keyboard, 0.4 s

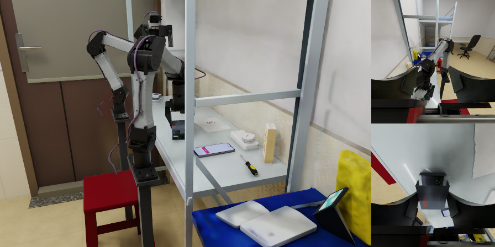R -27 478 1220, 1 97 26, 100 -2 3, 74. L -110 124 1345, 26 -34 -90, -96 -3 -27, 86. Camera 530, 0 36 93, 100 0 0

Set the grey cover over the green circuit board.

R> f1 w2 x41
